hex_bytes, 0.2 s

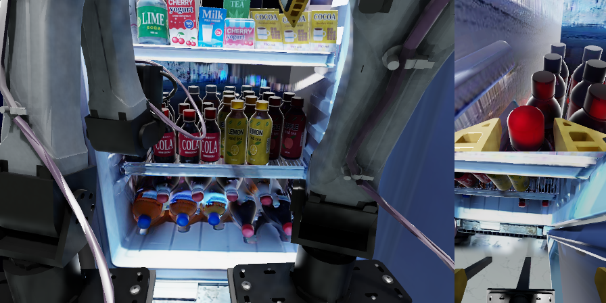R 142 -23 450, -7 88 47, 99 2 11, 93. L -198 169 618, -41 10 91, 91 1 41, 35. Camera 280, 2 38 93, 100 -5 0

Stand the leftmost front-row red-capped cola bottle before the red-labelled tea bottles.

800800800800800800000800800800800800800A5E
